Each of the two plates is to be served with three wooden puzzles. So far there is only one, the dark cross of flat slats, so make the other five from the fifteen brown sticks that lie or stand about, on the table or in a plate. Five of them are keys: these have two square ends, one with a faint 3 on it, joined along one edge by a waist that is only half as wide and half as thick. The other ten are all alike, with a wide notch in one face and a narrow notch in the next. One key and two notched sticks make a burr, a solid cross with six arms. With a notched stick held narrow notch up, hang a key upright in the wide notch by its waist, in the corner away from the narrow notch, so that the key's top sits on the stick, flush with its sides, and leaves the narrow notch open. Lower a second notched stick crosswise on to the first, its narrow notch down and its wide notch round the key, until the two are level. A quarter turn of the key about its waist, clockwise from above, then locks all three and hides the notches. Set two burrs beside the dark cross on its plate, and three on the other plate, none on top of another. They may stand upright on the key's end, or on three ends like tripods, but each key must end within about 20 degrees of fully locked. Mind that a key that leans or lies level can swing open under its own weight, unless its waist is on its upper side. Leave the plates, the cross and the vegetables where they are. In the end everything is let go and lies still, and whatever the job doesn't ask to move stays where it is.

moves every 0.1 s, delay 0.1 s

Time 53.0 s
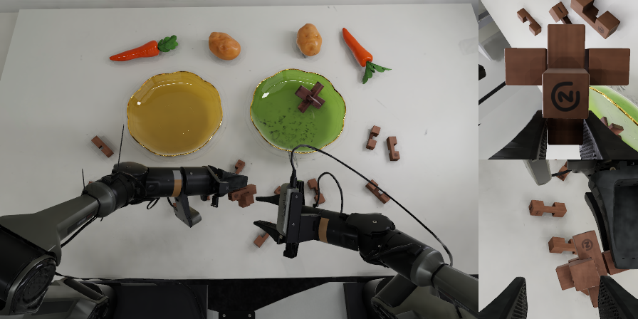C568 R513677293421553532505454589042 L505681309587546516452575545018

R498501501514493490500 L496505490501504502490
R499498503507497495500 L497504494
R499497503503499499500 L498503497
R498496503 L499503498
R498496502 L499502498
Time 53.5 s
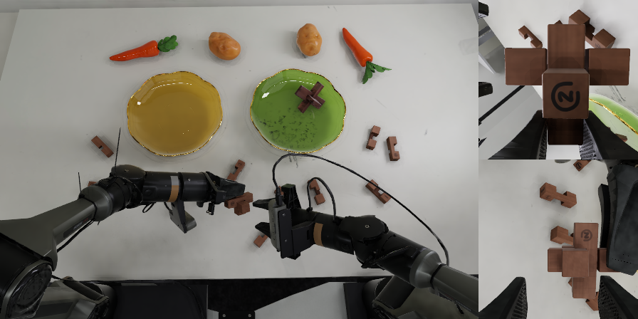C568 R512679292425558532489441580042 L504682306587548513452573549018

R498496502 L499502498
R498496502 L499502498
R498497502
R499498501
hold
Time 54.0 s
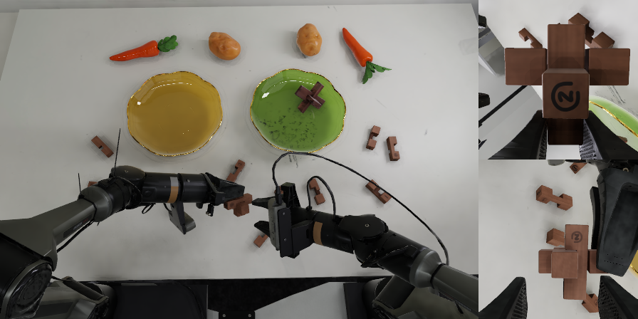C568 R512678293424557532490441580042 L504683306587548512452573549018

hold
hold
R493504502498501501500
R485507504497501503500
R480508506498501504500
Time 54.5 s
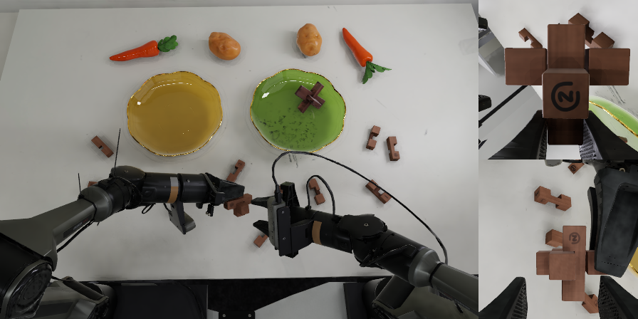C568 R511679293424557533491442581042 L504683306587548512452573549018

R480508506498500504500
R483504504499499504500
R486502502500499503500
R491500500500498503500
R494498499
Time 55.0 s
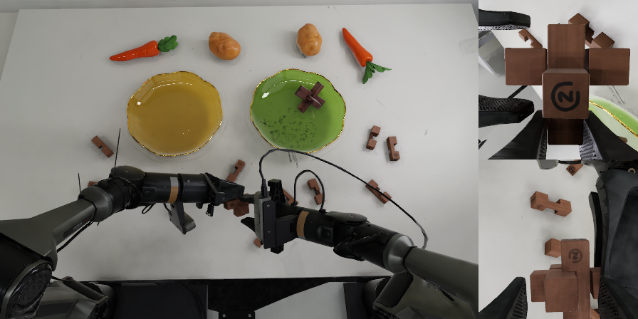C568 R505682296424556533494444583042 L504683306587548512452573549018

R496498498500498502467
R497498498501499501467
R498498498500499501480
R498499499500499501492
R498499499500499501492
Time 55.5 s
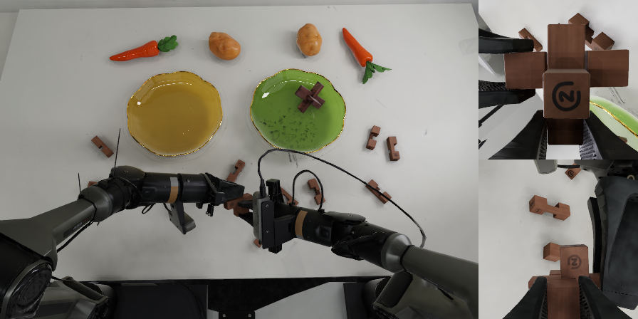C568 R504682296423555532494444582018 L504683306587548512452573549018

R498499498500499501492
R500500499499502502490
R502500499497505502490
R502500500492513507490
R501500500487519512490
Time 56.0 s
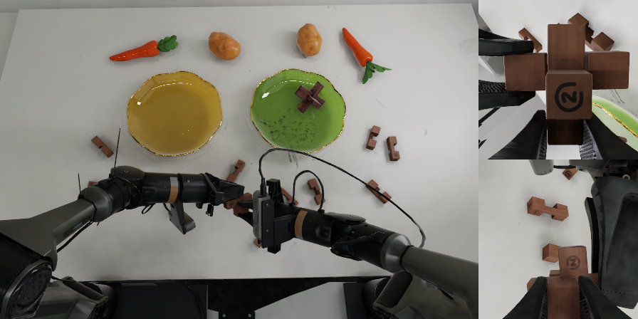C568 R504682296423554534498445584017 L504683306587548512452573549018

R502499501484523515490
R502499502483525516490
R502499502483525517490
R502499502483525517490
R502499502483525516490
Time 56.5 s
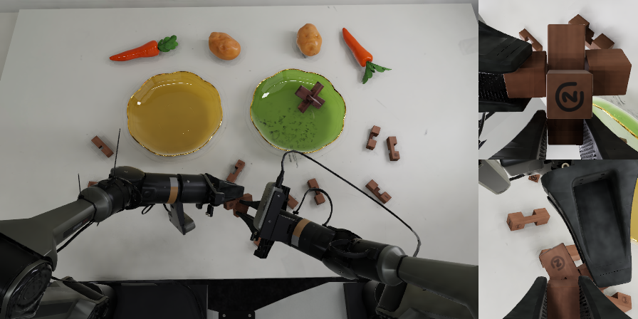C568 R504681297427547549540472587017 L504683305587548512452573549018

R502500502483525516490
R502500501483524515490
R502500501483524516490
R502501502482524516490
R502501502482525516490
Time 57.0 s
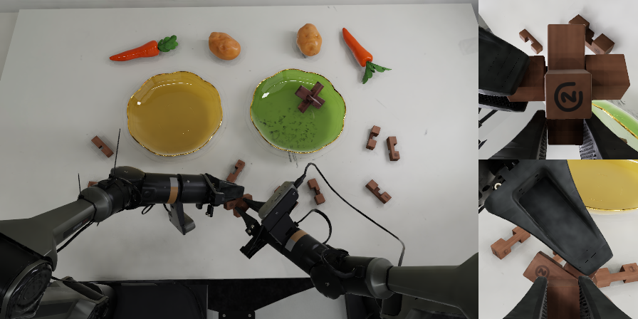C568 R505681298435545562569500572017 L504683305587548512453573549018

R502501501482525516490
R502501501482525516490
R502501501484521514490
R502501500487517512490
R501501499492510507490
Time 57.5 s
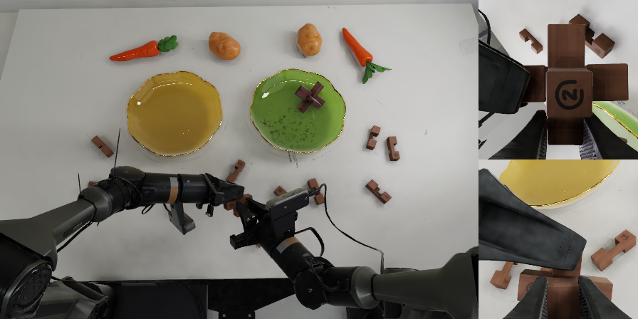C568 R505681299448547571586530542017 L504683305587548512453573549018

R500501499496504503490
hold
R499501498
R499501498
R499501498
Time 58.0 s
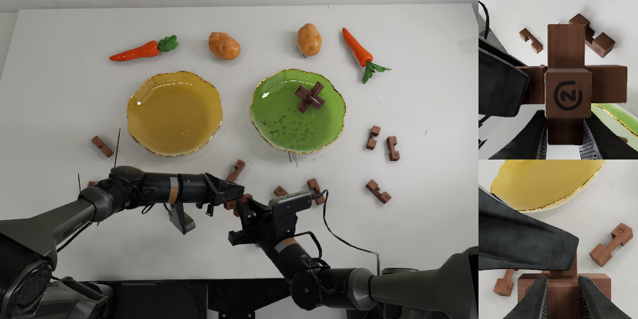C568 R506680299451548573587536535017 L504683305587548512453573549018

R499501499
R499501499
hold
R499501499
R499501499
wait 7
L500500500500500500527
L500500500500500500527
L500500500500500500518
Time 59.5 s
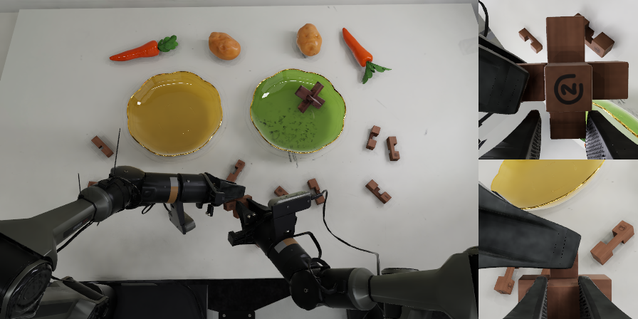C568 R505681298450549571586536535017 L504683306587548512452573549033

R502498502
R502497503
R502498503
R502498503
R503499502 L496498499
R503500502 L492496499
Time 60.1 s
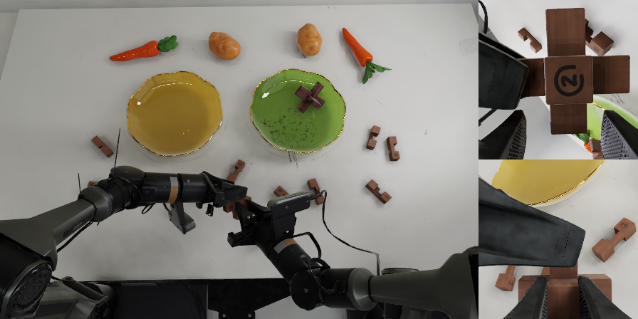C568 R505681298450549572586536535017 L504683306587548513452573549043

R505502501 L487492497
R506503501 L483490494
R506504500 L479490498495496500500
R505503500 L477491503491490499500
R505502500 L480496514484480498500
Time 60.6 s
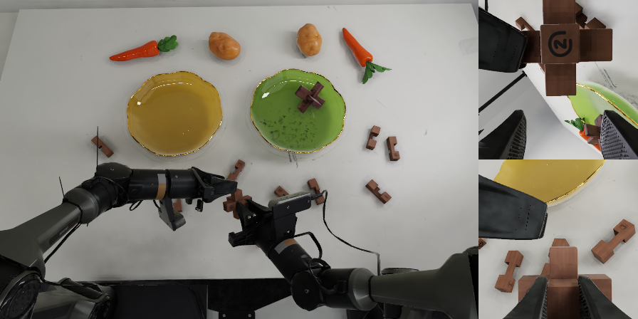C568 R505681298450549572586536535017 L498679308586548516450573546043

R504502501 L483500522478472496500
R504502501 L483503529475466495500
R503501500 L481504533474463493500
R502500500 L479504532475462492500
L478504531476462491500
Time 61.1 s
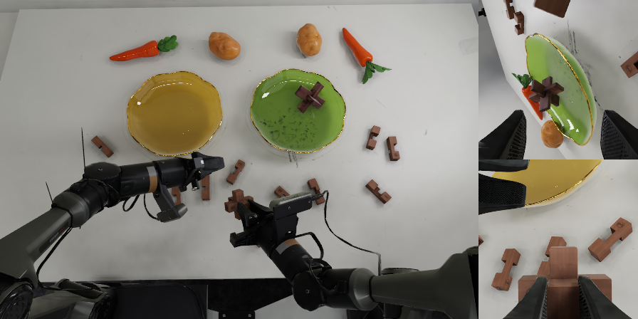C568 R506682298450549572586536536017 L491678319578551536445584501043

L476504528476462489500
L475505527477462488500
L474504524478463486500
L473504521478463485500
L472505518479463484500
